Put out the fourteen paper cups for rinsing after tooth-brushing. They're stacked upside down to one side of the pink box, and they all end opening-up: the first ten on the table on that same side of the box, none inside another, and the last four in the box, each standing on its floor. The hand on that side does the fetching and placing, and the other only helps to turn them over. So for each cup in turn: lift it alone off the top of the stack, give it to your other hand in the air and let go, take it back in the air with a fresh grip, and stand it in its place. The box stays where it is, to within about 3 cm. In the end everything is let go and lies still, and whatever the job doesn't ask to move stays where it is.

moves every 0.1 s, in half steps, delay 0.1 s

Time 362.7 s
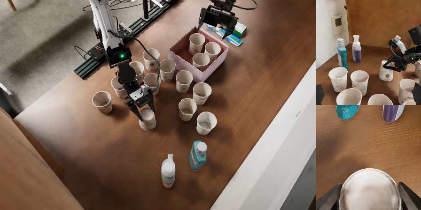C563 R490696342547559435419498441054 L549652401455501411411495545091

R503370494490500496500
R503354492487500495500
R509360495490500496500
R513370499492500497500
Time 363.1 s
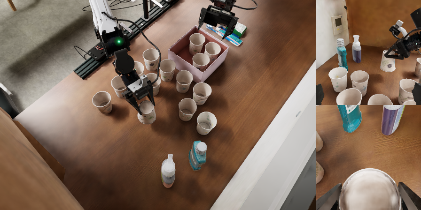C563 R491677342547560435420498441054 L549652401455501411411495545091

R529396519492488497500
R544418538493474496500
R540444542494472497500
R548452551494466497500
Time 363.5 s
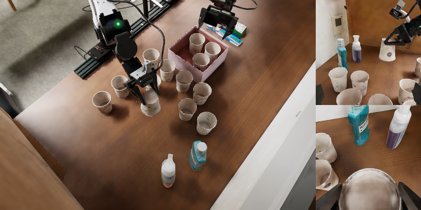C563 R495666344550559437423498437054 L549652401455501411411495545091

R556452559494462497500
R559448562494460497500
R561442564493458496500
R561442567493456496500
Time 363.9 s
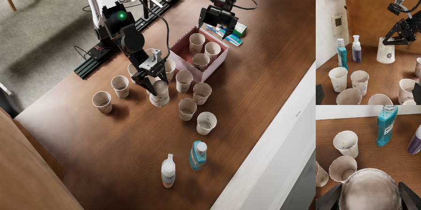C563 R505662352561560448436499423054 L550652401455501411411495545091

R559446565492458494500
R558446567492458494500
R558446569493458496500
R555446567493458496500
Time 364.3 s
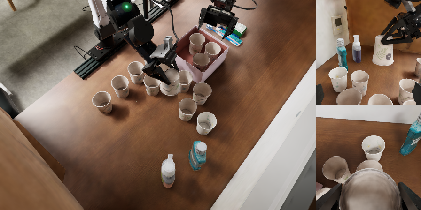C563 R513657360569559460450499413054 L549652401455501411411495545091

R558446567494458494500
R559454568496456496500
R556462565497458497500
R556470565499458499500
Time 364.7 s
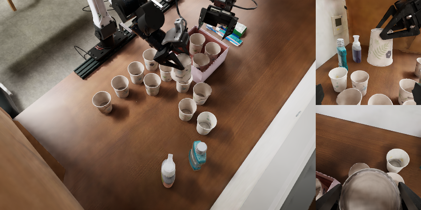C563 R523649369577558473468498405054 L549652401455501411411495545091

R556470568499458499500
R555468567497458497500
R555470569499458496500
R553472571500458497500
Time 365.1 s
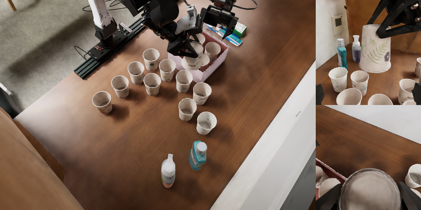C563 R533645378581558488487498401054 L549652401455501411411495545091

R548476568500462497500
R543482572500472497500
R538486572500484497500
R532490566500490497500
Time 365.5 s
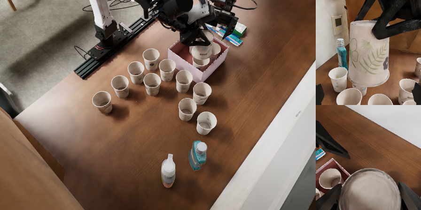C563 R541642388582557502504498400054 L550652401455501411411495545091

R517492539
R508496526
R505498526
R506500530
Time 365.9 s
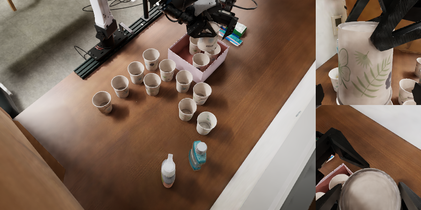C563 R547641396583556504507497400054 L550652401455501411411495545091

R502500528
R499502523
R497502520
R495502518
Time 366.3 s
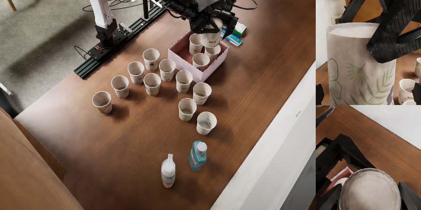C563 R549640400583556504507497400054 L550652401455501411411495545091

R494504520
R495504521
R493504515
R488506511
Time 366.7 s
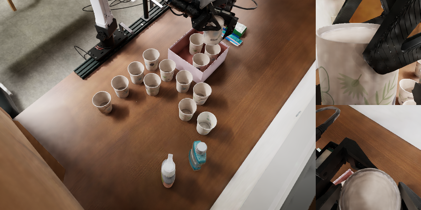C563 R551640402583556504507497400054 L550652401455501411411495545091

R486506505
R486506505
R487506507
R487506507
